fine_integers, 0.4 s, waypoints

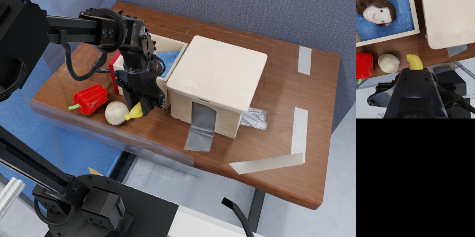R 201 30 86, 1 1 -100, -15 -99 -1, 23. Camera -81 -176 520, 53 25 -81, 43 -90 0
20133,2966,8580,-31238,2299,-118,2312

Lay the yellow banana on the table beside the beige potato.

19753,2715,4567,-31223,3306,128,0
